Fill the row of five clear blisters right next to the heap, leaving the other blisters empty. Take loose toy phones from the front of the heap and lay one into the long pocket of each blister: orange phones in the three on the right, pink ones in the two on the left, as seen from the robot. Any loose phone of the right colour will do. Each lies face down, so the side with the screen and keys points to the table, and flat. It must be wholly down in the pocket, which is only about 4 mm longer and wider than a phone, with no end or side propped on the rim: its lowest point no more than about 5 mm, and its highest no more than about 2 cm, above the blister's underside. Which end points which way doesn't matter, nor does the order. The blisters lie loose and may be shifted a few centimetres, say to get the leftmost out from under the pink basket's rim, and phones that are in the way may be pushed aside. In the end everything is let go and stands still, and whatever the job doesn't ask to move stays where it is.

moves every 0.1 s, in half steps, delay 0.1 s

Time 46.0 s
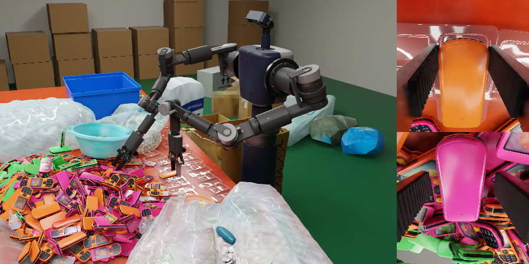C520 R400705690441576473544502410058e461605786 L475711686500600499551499414044e535649638

R499504497
R499504497 L500504500
R499504497 Le493492483
R498504499 L500504500e493492483
R498504499 L498502495
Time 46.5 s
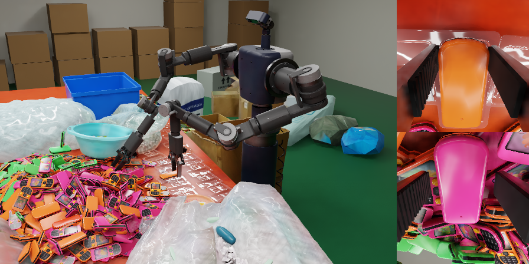C520 R400706689441576473544502410058e461605785 L475712686500600500550500414044e534648637

R496504499 L501502498
R499504497
hold
hold
hold
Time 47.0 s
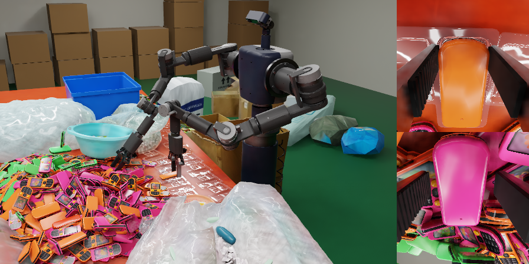C520 R399707689441576473544502410058e461606785 L475712686500600499551499414044e534648636

hold
L498502499
L496502499
L495500496
L497500497
hold
